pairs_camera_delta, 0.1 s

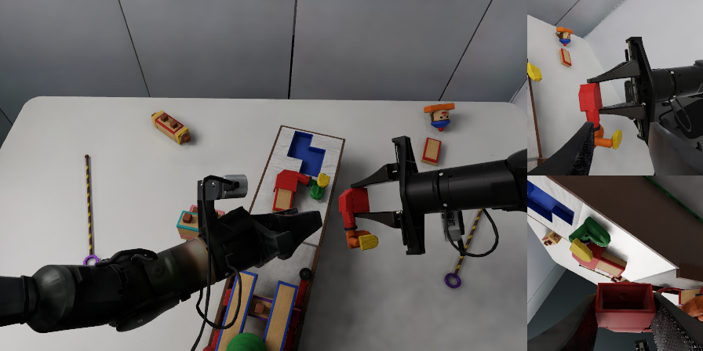R 152 38 588, -74 15 66, 7 99 -15, 36. L 48 58 507, 85 -29 44, 42 -12 -90, 39. Camera 665, 0 -58 -81

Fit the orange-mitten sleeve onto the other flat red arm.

R: position x=-29 y=+1 z=-34 rotation rx=+4.7 ry=-6.9 rz=-2.6 grip=-13 | L: position x=+7 y=-3 z=+22 rotation rx=+3.5 ry=+2.2 rz=-4.2 grip=-1
